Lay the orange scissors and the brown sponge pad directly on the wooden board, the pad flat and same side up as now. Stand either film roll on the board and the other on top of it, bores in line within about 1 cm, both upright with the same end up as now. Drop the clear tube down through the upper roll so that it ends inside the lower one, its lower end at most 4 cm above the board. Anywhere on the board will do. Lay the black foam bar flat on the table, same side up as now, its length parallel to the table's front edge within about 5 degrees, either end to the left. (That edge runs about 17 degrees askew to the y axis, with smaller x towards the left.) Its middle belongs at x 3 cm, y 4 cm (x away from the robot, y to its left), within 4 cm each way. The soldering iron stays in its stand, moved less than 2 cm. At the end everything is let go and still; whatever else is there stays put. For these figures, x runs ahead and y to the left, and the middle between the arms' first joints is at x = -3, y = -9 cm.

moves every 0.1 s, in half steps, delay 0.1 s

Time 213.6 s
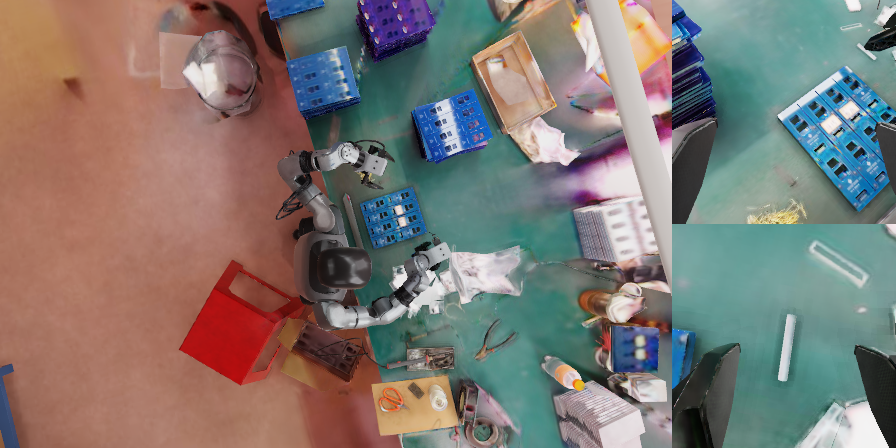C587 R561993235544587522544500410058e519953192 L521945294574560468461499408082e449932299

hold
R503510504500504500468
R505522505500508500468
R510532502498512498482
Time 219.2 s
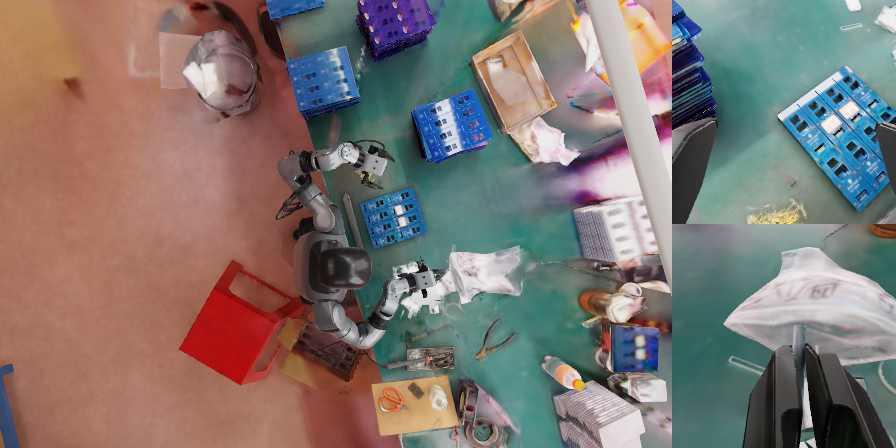C587 R569974213592536517519498402005e503964169 L521945294574560468461499408082e449932299

R541476249500586488496e470476448
R511452195495602479496e461464441
R500458255495582482496e469470452
R473436282494574477496e472468462
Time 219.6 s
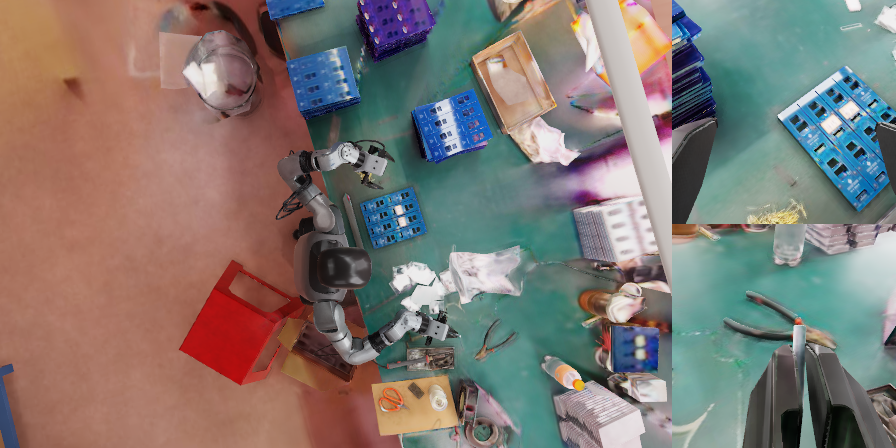C587 R576971165588529463463495407005e497959158 L521945294574560468461499408082e449932299

R455426296492568477496e472466464
R450428317491562479496e475468467
R472456409498532486496e488482486
R488484463501512494496
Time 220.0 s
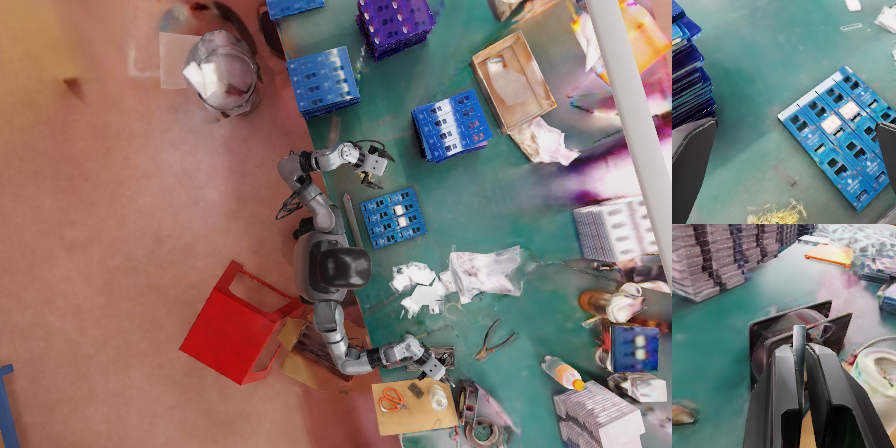C587 R570961135572517433432498426005e492954153 L521945294574560468461499408082e449932299

R493494483
R496496486
R498494488
R499494490
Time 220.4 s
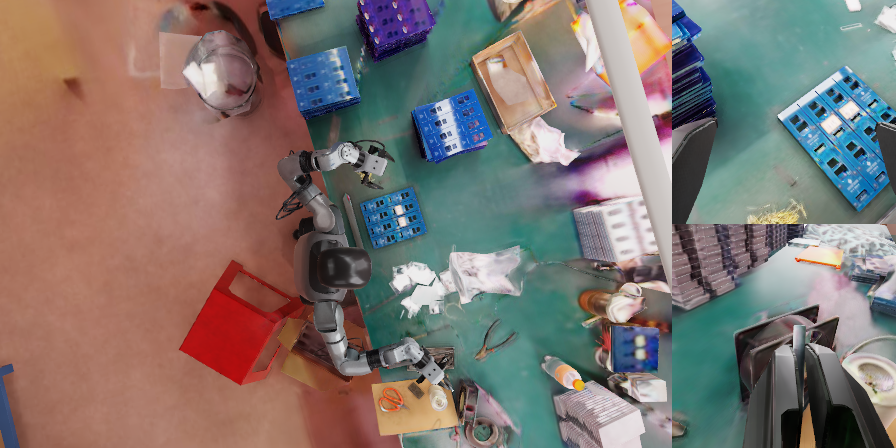C587 R569960132571516431430500428005e492954152 L521945294574560468461499408082e449932299

R499494492
R499496496
hold
hold
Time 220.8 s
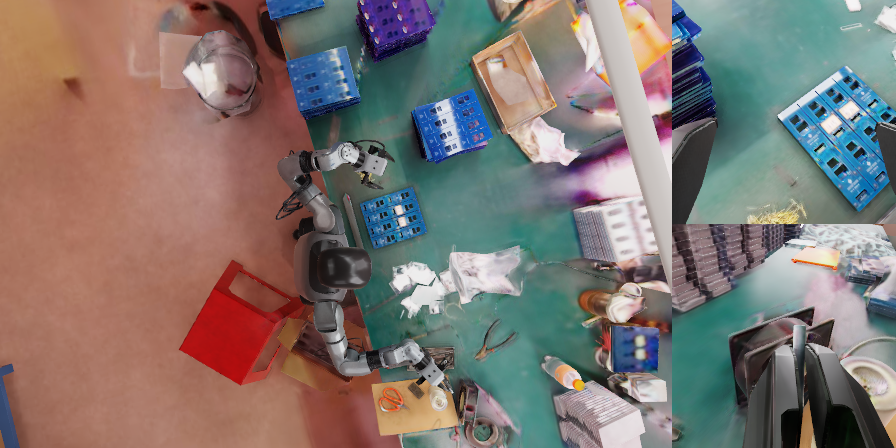C587 R569960131570516430430500429005e491954152 L521945294574560468461499408082e449932299

hold
R496498488489500492496
R491500477479500481496
R491498481481500483496
R494500485479500481496
R493500481476500477496
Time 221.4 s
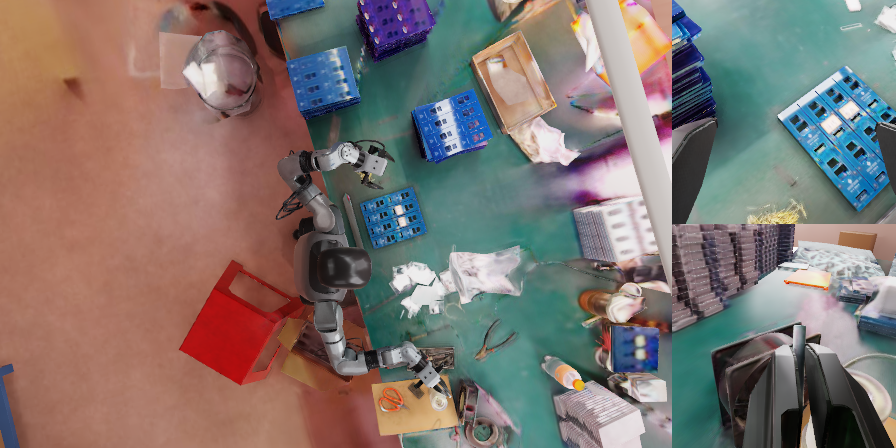C587 R567959128570503429429500430005e489956153 L521945294574560468461499408082e449932299

R491506483479500483496
R489502481477498483496
R489502479475498480496
R490506485480498485496
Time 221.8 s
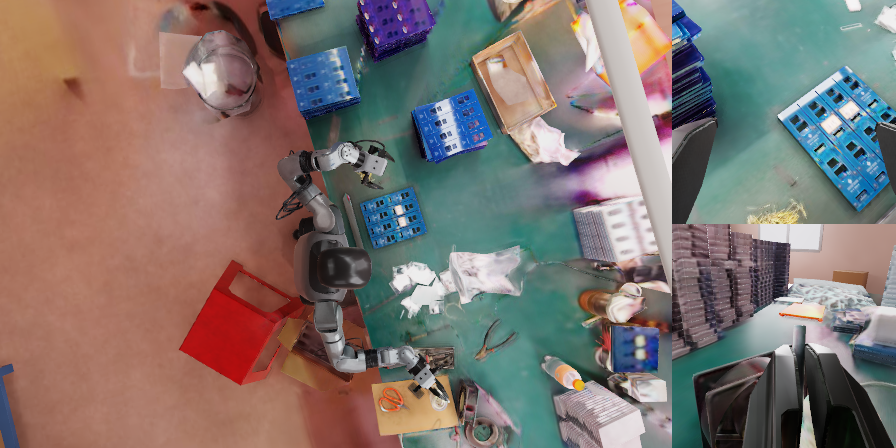C587 R566959124569486429428501430005e488959154 L521945294574560468461499408082e449932299

R490506485479498483496
R491502483475498480496
R492506487480498485496
R493506493484498490496
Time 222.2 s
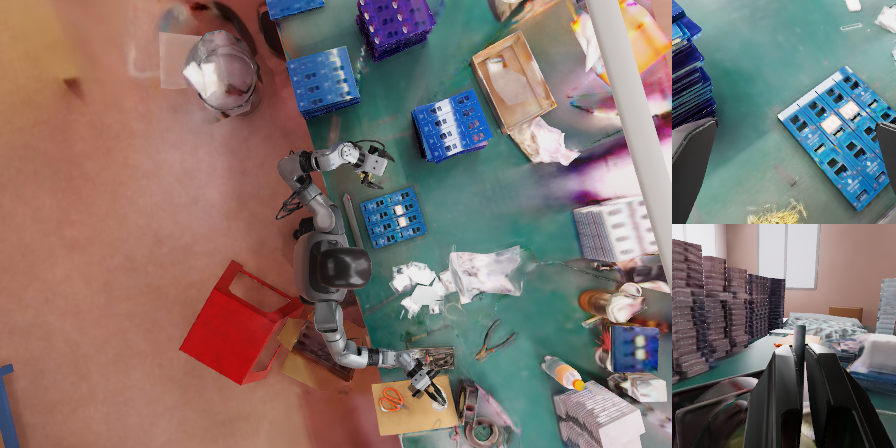C587 R565960120566470431428501430005e490962158 L521945294574560468461499408082e449932299

R496510499491498493496
R498516500493498495496
R498514498493498497496
R500510502494498499496
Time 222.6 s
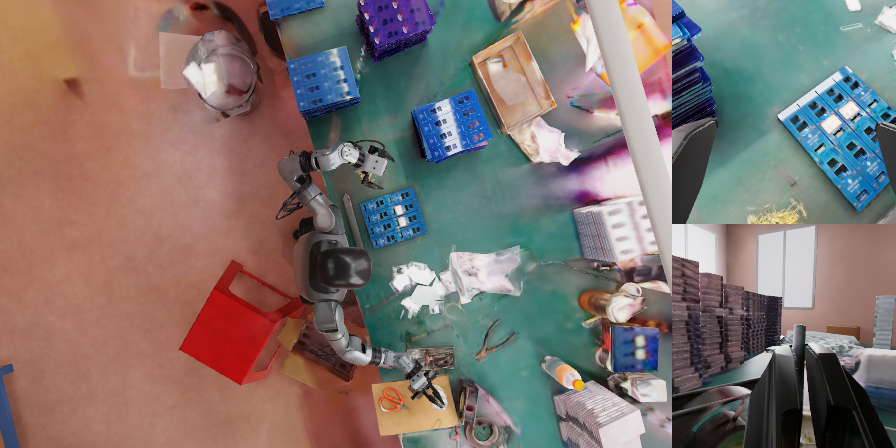C587 R564961118564462433428501430005e493964161 L521945294574560468461499408082e449932299

R501508506
R503508510
R503506510
R505508509500496502517
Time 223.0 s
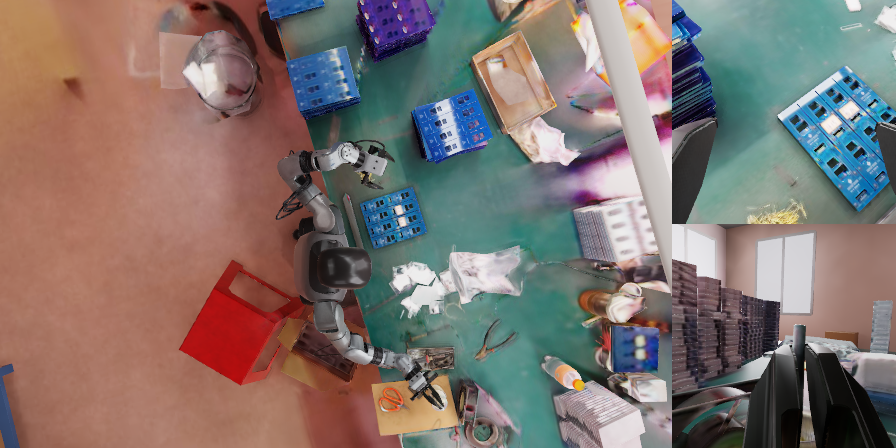C587 R563961117563460434428500431005e495964162 L521945294574560468461499408082e449932299

R505506509500496502517
R503506508500496502511
R503504508
R501502504
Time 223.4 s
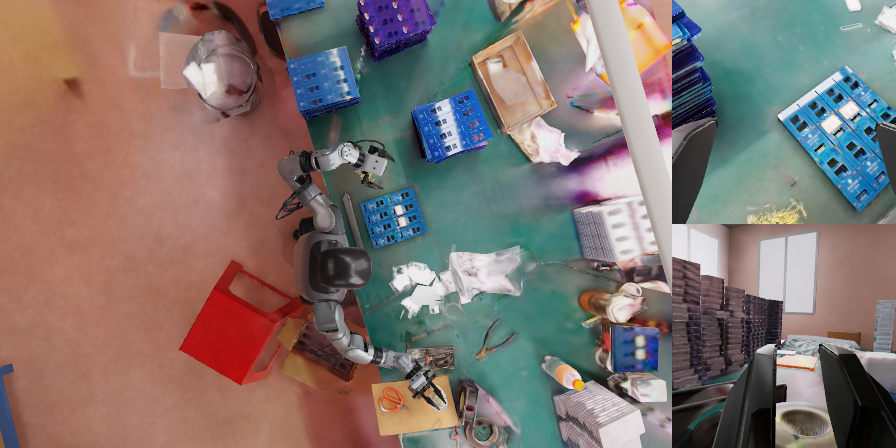C587 R564961118564460435429500430020e495964162 L521945294574560468461499408082e449932299

hold
R500498498505500505500
R500494498507502509500
R502490500514500514540
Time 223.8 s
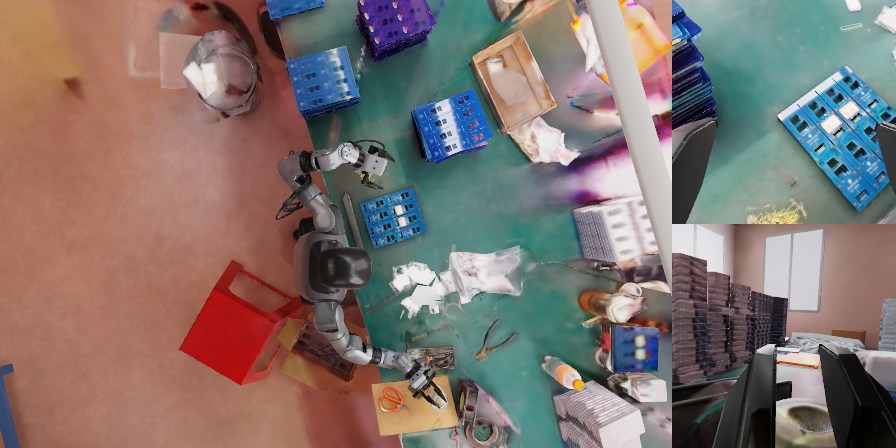C587 R564961118567464435430498429020e492963160 L521945294574560468461499408082e449932299

R502490502518500515540
R506490499525500520540
R507494495530500526528
R506492489532502528515
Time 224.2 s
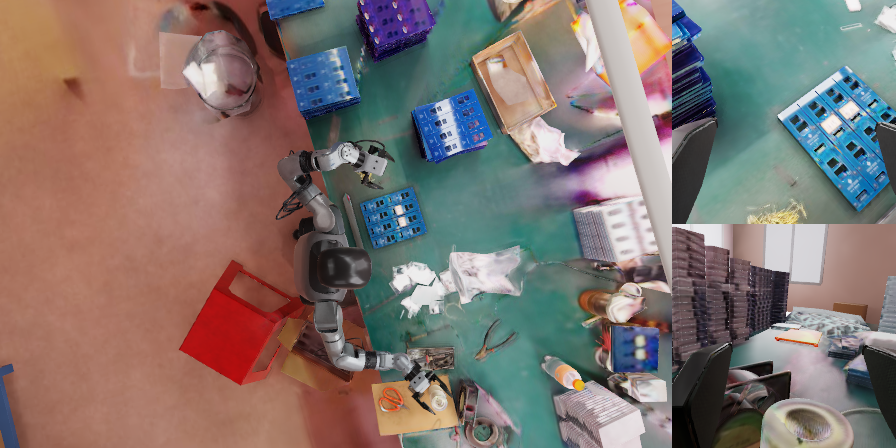C587 R564960118570478432430497429072e488960155 L521945294574560468461499408082e449932299

R504496489534502527505
R502496490534502527500
R502496488533502529500
R502494488533502529500
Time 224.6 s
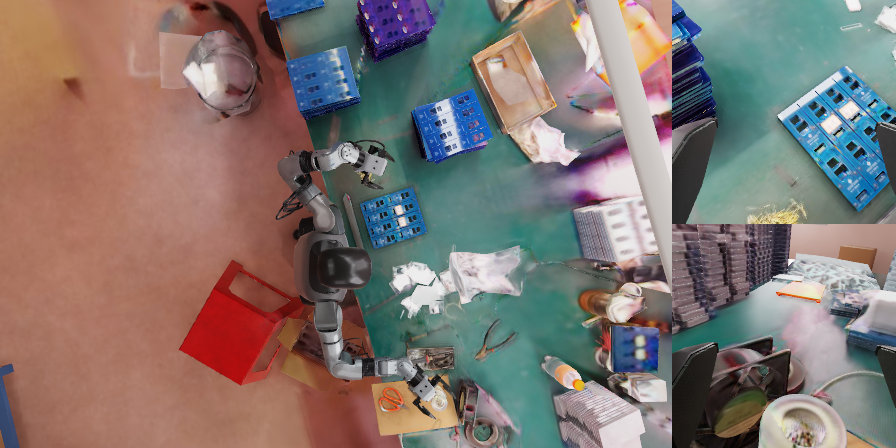C587 R565960116571507430430497429081e487952150 L521945294574560468461499408082e449932299

R502490490532502528500
R502492488532502528500
R500494486532502528500
R498496484533504529500
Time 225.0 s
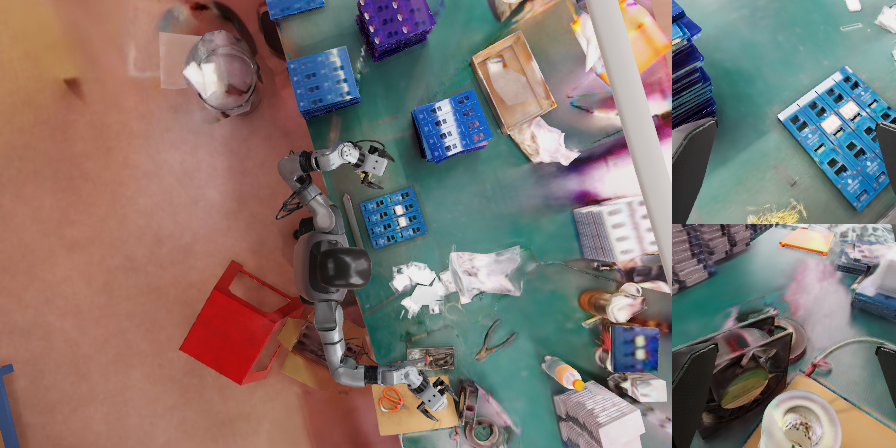C587 R566958116568529433430498428081e490945148 L521945294574560468461499408082e449932299

R498496484533504529500
R496500484533504531500
R494508485533502533500
R490514487522502523500
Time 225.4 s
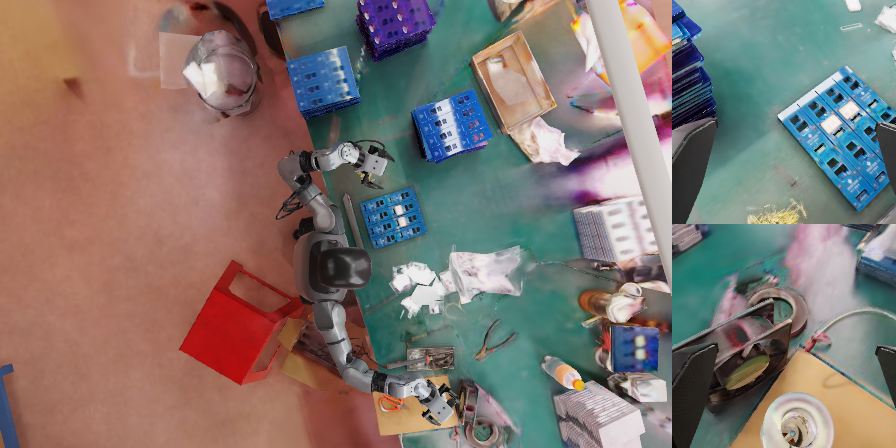C587 R568955114561551440430500429081e497937149 L521945294574560468461499408082e449932299

R484518486508504515500
R486514490501504508500
R495500495
R497496494
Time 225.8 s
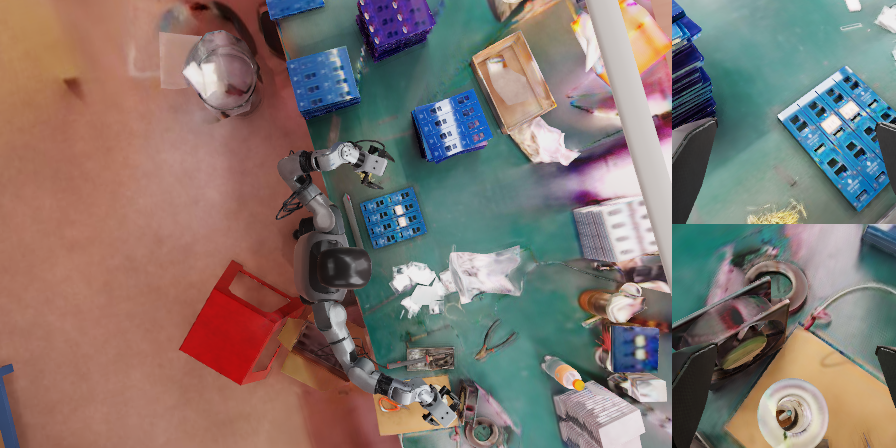C587 R567957114556560444430499429081e501933150 L521945294574560468461499408082e449932299

R500494498
R500494498
R500494498
R500496500
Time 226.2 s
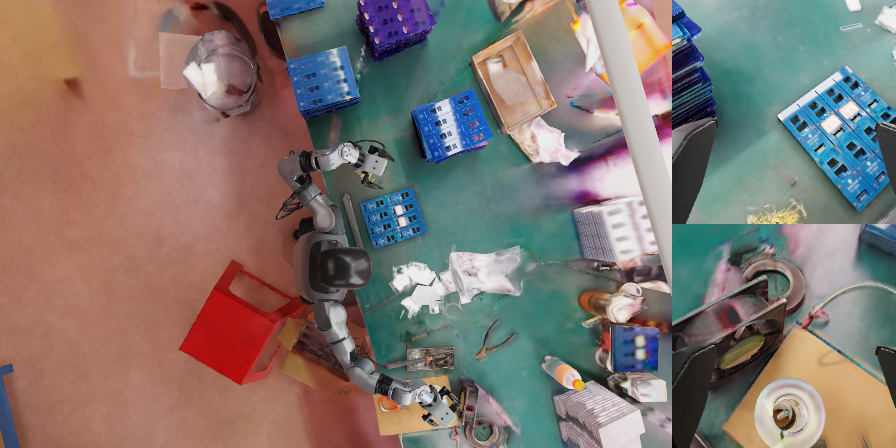C587 R567957113556560443430499429081e501933150 L521945294574560468461499408082e449932299

hold
hold
hold
hold
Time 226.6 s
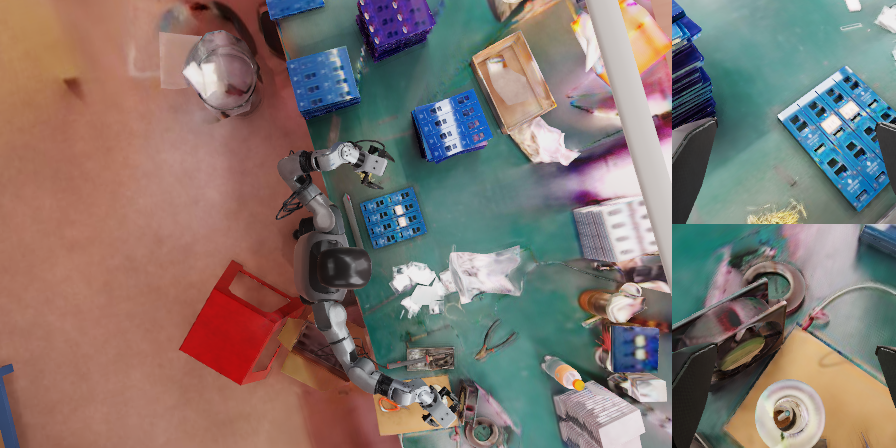C587 R567957113556560443429499429081e501933150 L521945294574560468461499408082e449932299

hold
hold
hold
hold
hold
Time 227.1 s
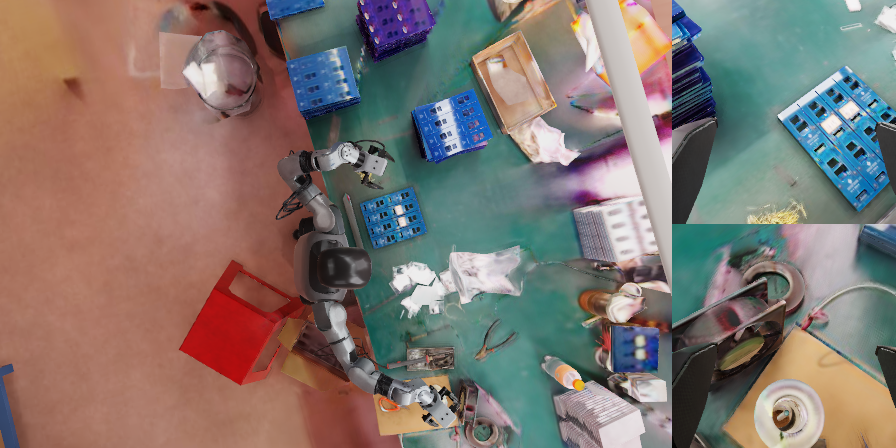C587 R567957113556560443429499429081e501933150 L521945294574560468461499408082e449932299

hold
hold
hold
hold
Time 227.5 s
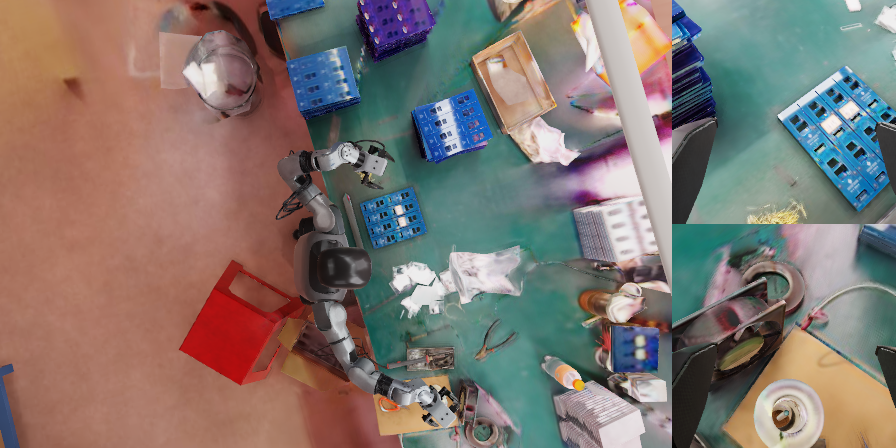C587 R567957113556560443429499429081e501933150 L521945294574560468461499408082e449932299

hold
hold
hold
hold
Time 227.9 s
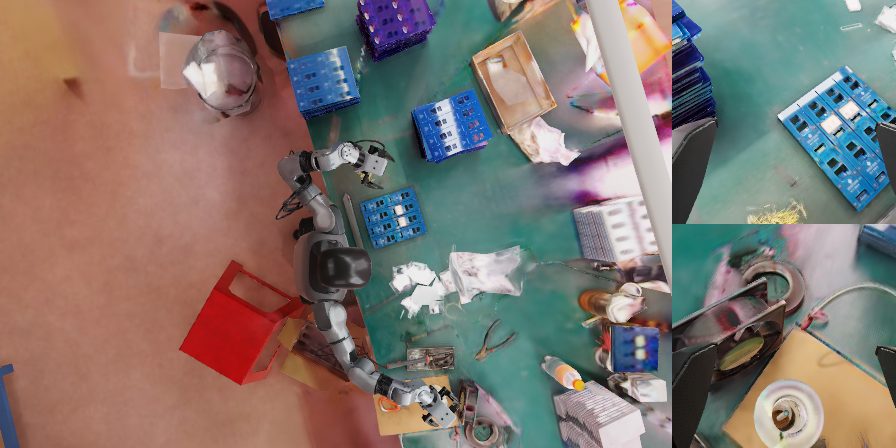C587 R567957113556560443429499429081e501933150 L521945294574560468461499408082e449932299

done
